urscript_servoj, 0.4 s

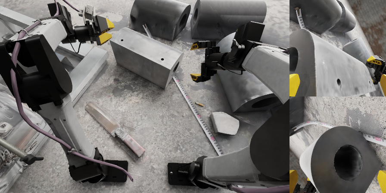R joints -15 99 68 -30 -38 67, 417 -181 140, 54 50 -68, -74 -11 -67, 94. L joints 18 133 112 -38 77 1, 534 179 189, 41 -89 -20, -42 -38 82, 93. Camera 57 4 559, 42 3 -91, 4 -100 -2
servoj([-0.2684, 1.7199, 1.1943, -0.5261, -0.6643, 1.1742]) # right
rq_move(0) # right
servoj([0.3129, 2.3266, 1.9586, -0.6670, 1.3460, 0.0255]) # left
rq_move(2) # left

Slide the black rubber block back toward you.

rq_move(1) # right
servoj([0.3290, 2.3505, 2.0041, -0.9248, 1.3328, 0.6808]) # left
rq_move(0) # left
